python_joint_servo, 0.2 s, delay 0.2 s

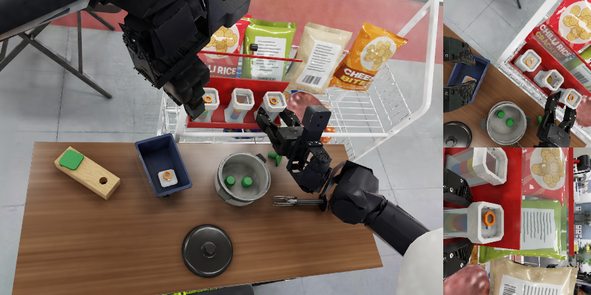R joints -20 -36 43 -97 -53 13 -37, 595 -180 78, 91 4 -40, 4 -100 0, 50. L joints -106 39 -93 -93 119 75 20, 479 95 259, 19 -25 -95, -79 -62 1, 25. Camera 157 204 747, 42 -29 -86, -15 -96 25
right.servo_j([-0.343, -0.637, 0.759, -1.698, -0.923, 0.228, -0.653])
right.gripper.move(0.050)
left.servo_j([-1.851, 0.675, -1.626, -1.627, 2.069, 1.317, 0.345])
left.gripper.move(0.025)

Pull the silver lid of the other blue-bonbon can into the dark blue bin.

right.servo_j([-0.361, -0.689, 0.725, -1.826, -0.998, 0.320, -0.721])
right.gripper.move(0.025)
left.servo_j([-1.748, 0.768, -1.555, -1.748, 2.008, 1.145, 0.266])
left.gripper.move(0.024)
